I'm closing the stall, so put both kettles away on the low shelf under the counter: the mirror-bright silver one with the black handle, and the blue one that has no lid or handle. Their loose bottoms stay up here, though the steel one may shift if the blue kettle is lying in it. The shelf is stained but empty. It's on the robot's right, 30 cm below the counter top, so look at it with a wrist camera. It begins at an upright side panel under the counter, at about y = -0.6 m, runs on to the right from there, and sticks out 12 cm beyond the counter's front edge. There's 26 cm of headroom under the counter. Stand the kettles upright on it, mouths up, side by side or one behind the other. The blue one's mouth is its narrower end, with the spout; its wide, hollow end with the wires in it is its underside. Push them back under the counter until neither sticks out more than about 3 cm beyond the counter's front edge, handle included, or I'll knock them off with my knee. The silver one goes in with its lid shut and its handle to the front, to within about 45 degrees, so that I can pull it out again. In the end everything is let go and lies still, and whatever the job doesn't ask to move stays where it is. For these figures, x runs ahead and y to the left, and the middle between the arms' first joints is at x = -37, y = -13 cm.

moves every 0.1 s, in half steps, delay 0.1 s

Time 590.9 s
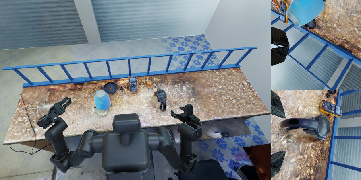C559 R584772368472562573593501536075e583775264 L374739375520547586444433550000e384774269

R479508511500500498490
R481512513500500498490
R477516515500500500491
R477516515
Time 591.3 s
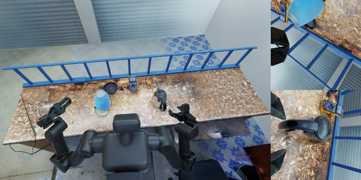C559 R580775371473563573594499535066e583776266 L374739375520547586444433550000e384774269

R475514512498502502500
R479512511
R481508513
R489506507
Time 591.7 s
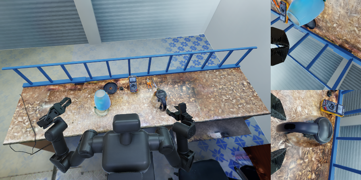C559 R576778373473563573594500534065e582777268 L374739375520547586444433550000e384774269

R489506507500500500490
R489508507500502498490
R486508507500502500492
R486508507
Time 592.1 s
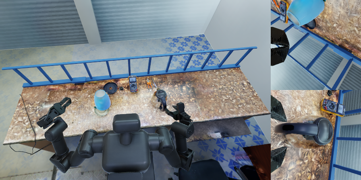C559 R575780374474563573594500534056e581778268 L374739375520547586444433550000e384774269

R487506507
R489504507
R490504505
R490504505
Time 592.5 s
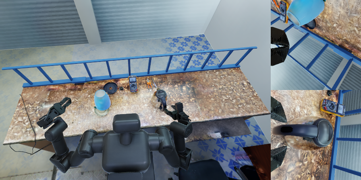C559 R573781375474563573594500533056e579779269 L374739375520547586444433550000e384774269

R490504505
R492504503
R492504503498502500500e476518524
R494504504e474520528
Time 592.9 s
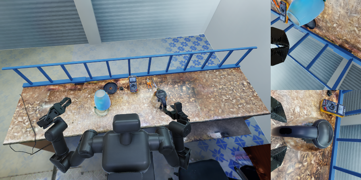C559 R573781376476564573595499532056e577780271 L374739375520547586444433550000e384774269

R482506507e480516527
R484506507
R492504503
R496502504
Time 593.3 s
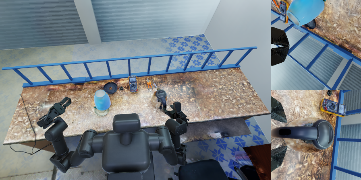C559 R571782377475564573595500532056e574783274 L374739375520547586444433550000e384774269

R496502504
R498502504
R498502504
R496502504
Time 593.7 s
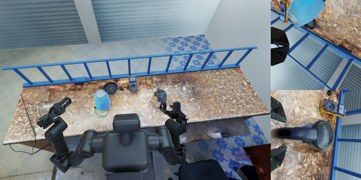C559 R570783377475564573595500533056e573783274 L374739375520547586444433550000e384774269

R496504504
R496504502e491506511
R498502502498502500500e491506513
R496502504
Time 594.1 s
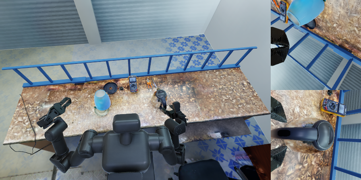C559 R570783377476564573595500531056e572784275 L374739375520547586444433550000e384774269

R494500506
hold
hold
hold
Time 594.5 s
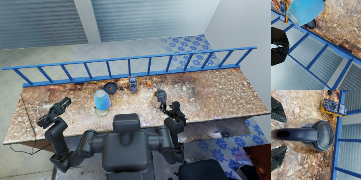C559 R569783378475565572595500532056e572784276 L374739375520547586444433550000e384774269

hold
hold
hold
hold
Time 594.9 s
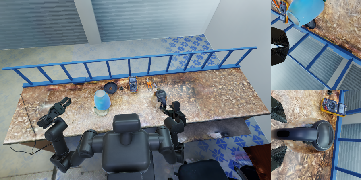C559 R569783378476565572595500532056e572784277 L374739375520547586444433550000e384774269

R495508508
R493516518
R491520521500502500500
R489516517
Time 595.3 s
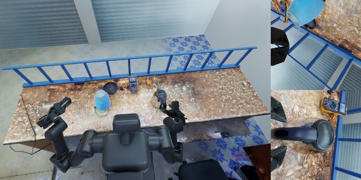C559 R568786380477565573595500531056e569785278 L374739375520547586444433550000e384774269

R489516517
R491516521
R489518521500502502500
R491514517e467510510
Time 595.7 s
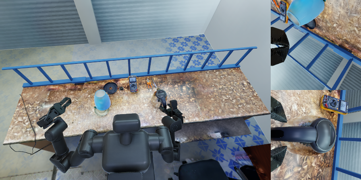C559 R567789384477565573595500530056e565787280 L374739375520547586444433550000e384774269

R491514517e465510508
R489518519
R493514516
R493514518
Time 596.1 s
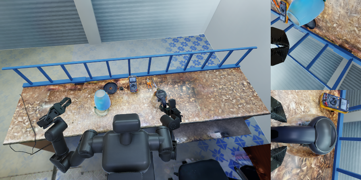C559 R566792388477565573595500530056e560789282 L374739375520547586444433550000e384774269

R493516522
R491514515
R493506508502500500460
R498502502502500500460
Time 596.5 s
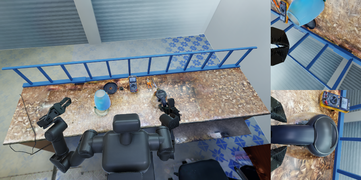C559 R565795391478564573595499530048e557789283 L374739375520547586444433550000e384774269

R498502498500500502460e506498496
R500502498498500500468e510498499
R500502498498500500468
R500500500500500500468
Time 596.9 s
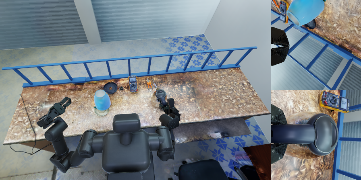C559 R564795391477564573596500530033e559789283 L374739375520547586444433550000e384774269

R502474498
R506450496
R537430492504492496490
R565424484506488496490
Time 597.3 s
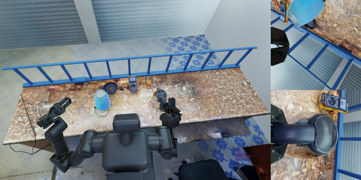C559 R565789389473565571594503533033e567787285 L374739375520547586444433550000e384774269

R590430476504492494490
R590436472502492494490
R590438470500492496490e575458487
R590438472502494496490e573454485
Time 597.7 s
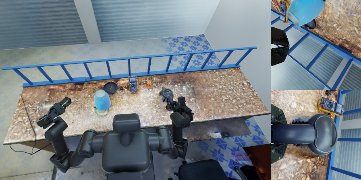C559 R581776383467564569591502541033e581780285 L374739375520547586444433550000e384774269

R592436470502494496490
R590438468500492496490
R590438472500492496490
R588438470502492496490
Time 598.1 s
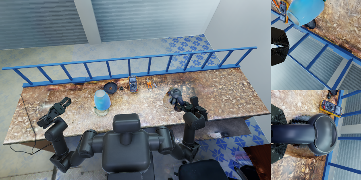C559 R598765377463564567588501548033e592772282 L374739375520547586444433550000e384774269

R555460482
R524484494
R500496500
R500494500
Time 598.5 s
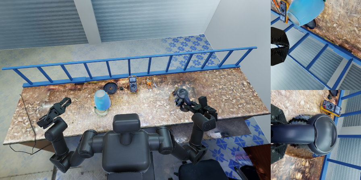C559 R605760375462564567587500549033e598767280 L374739375520547586444433550000e384774269

R500494500
R500494500
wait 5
R510510497498502502490e501498492
R535536482494506504490e496498472
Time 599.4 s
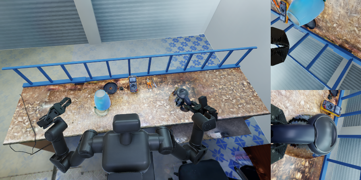C559 R605760375462564567587500549033e597767278 L374739375520547586444433550000e384774269

R569572458487512507490e490496443
R599600432485520511490e483492417
R625610404487526511490e477482398
R643600373491534509490e473468386
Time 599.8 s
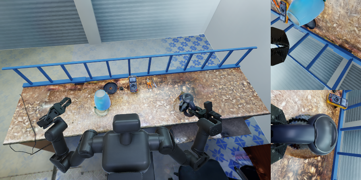C559 R623776364466566567592507539033e595764265 L374739375520547586444433550000e384774269

R656578350498542506490e470454382
R663544332502548498490e469440386
R662510326505550492490e471432398
R643480337507546488490e473432416
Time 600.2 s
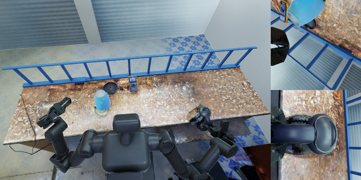C559 R656785334490563577599506508033e590755246 L374739375520547586444433550000e384774269

R613466365507536488490e478442438
R568472410503522492490e486462463
R527488460500510496490e493482484
R505496492
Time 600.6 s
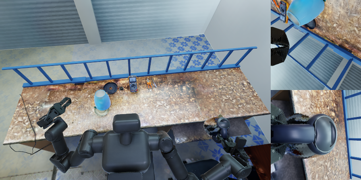C559 R671780316508561579600500490033e587747236 L374739375520547586444433550000e384774269

hold
hold
hold
R504510500e500502500
R516542503504506500490e499514508
